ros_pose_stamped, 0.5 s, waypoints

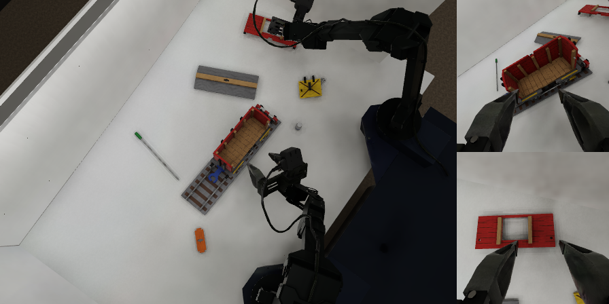R 411 -381 72, 22 -39 -89, -94 -32 -9, 69. L 234 25 155, 81 -19 -56, -42 -85 -32, 69. Camera 177 251 1280, 13 -17 -98, -80 -60 0
right_pose: {position: {x: 0.4106, y: -0.3810, z: 0.0715}, orientation: {x: 0.785, y: -0.575, z: 0.212, w: 0.096}}
right_gripper: {position: 0.0685}
left_pose: {position: {x: 0.2343, y: 0.0247, z: 0.1546}, orientation: {x: -0.841, y: 0.272, z: -0.466, w: 0.040}}
left_gripper: {position: 0.0685}

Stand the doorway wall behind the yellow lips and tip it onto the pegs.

right_pose: {position: {x: 0.4094, y: -0.3921, z: 0.0531}, orientation: {x: 0.788, y: -0.562, z: 0.227, w: 0.113}}
right_gripper: {position: 0.0686}
left_pose: {position: {x: 0.2344, y: 0.0245, z: 0.1547}, orientation: {x: -0.841, y: 0.270, z: -0.467, w: 0.040}}
left_gripper: {position: 0.0687}
